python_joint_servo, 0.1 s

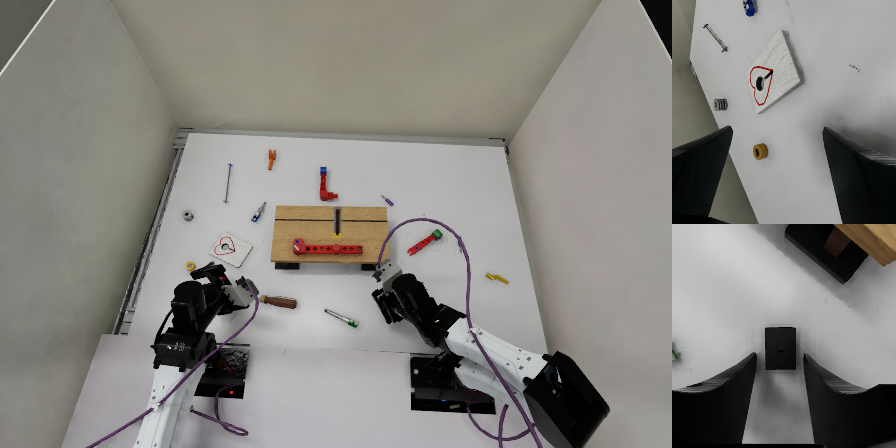R joints 44 57 13 -2 3 2, 177 -145 19, 54 44 -72, 64 -77 1, 44. L joints -4 0 3 -31 8 62, 208 298 63, 85 -20 -48, -52 -43 -74, 85. Camera -108 -23 984, 47 2 -88, 5 -100 0
right.servo_j([0.760, 1.001, 0.231, -0.042, 0.047, 0.041])
right.gripper.move(0.044)
left.servo_j([-0.078, 0.007, 0.055, -0.536, 0.136, 1.085])
left.gripper.move(0.085)

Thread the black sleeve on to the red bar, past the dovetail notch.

right.servo_j([0.759, 0.996, 0.231, -0.035, 0.040, 0.033])
right.gripper.move(0.041)
